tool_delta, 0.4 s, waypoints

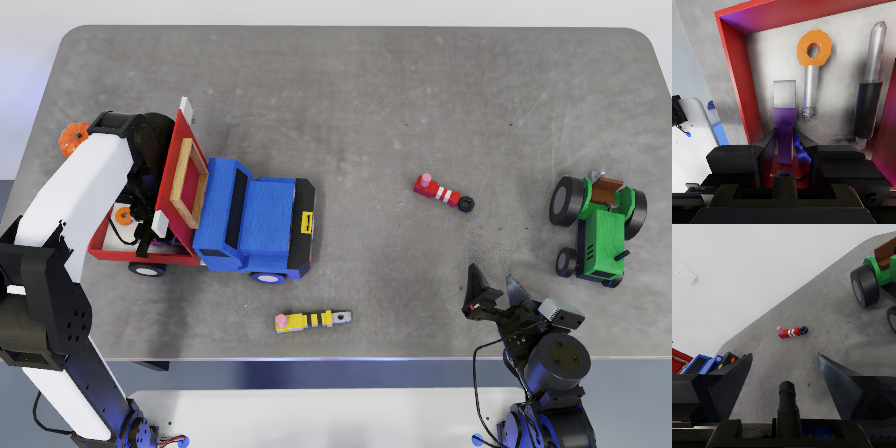R 252 718 229, -18 27 94, 80 59 -2, 88. L -275 749 308, -3 98 -17, 14 18 97, 22. Camera 835, 1 91 41, 100 -1 0

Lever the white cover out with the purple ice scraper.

L501492445500500500478
